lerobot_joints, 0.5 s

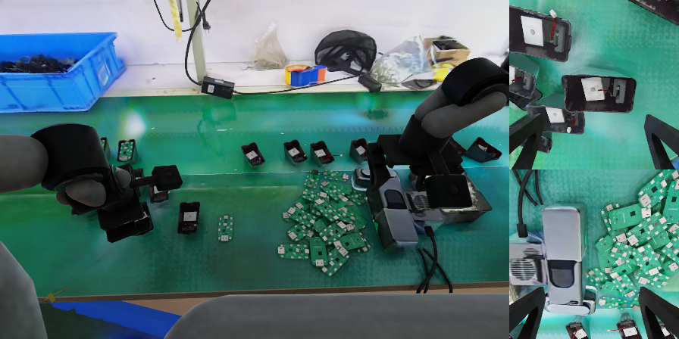R joints -30 86 -19 -140 -10 -49 -88, 356 -195 160, 0 -3 -100, 3 100 -3, 78. L joints -77 84 -94 -130 29 54 -15, 355 306 85, 28 15 -95, -85 -43 -31, 85. Torso joints 499. Base. Camera 65 58 505, 69 0 -72, 0 -100 -1
{"right_j1.pos": -29.7, "right_j2.pos": 85.9, "right_j3.pos": -19.1, "right_j4.pos": -140.4, "right_j5.pos": -9.8, "right_j6.pos": -48.5, "right_j7.pos": -88.0, "right_grip.pos": 87, "left_j1.pos": -76.5, "left_j2.pos": 84.1, "left_j3.pos": -93.7, "left_j4.pos": -130.4, "left_j5.pos": 29.4, "left_j6.pos": 54.0, "left_j7.pos": -15.1, "left_grip.pos": 94, "t1.pos": 499.3, "forward.pos": 0.0, "left.pos": 0.0, "turn_left.pos": 0.0}

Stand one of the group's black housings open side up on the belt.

{"right_j1.pos": -29.7, "right_j2.pos": 85.9, "right_j3.pos": -19.1, "right_j4.pos": -140.4, "right_j5.pos": -9.8, "right_j6.pos": -48.5, "right_j7.pos": -88.0, "right_grip.pos": 86, "left_j1.pos": -72.8, "left_j2.pos": 80.8, "left_j3.pos": -93.2, "left_j4.pos": -127.1, "left_j5.pos": 30.8, "left_j6.pos": 53.2, "left_j7.pos": -11.1, "left_grip.pos": 96, "t1.pos": 499.3, "forward.pos": 0.0, "left.pos": 0.0, "turn_left.pos": 0.0}
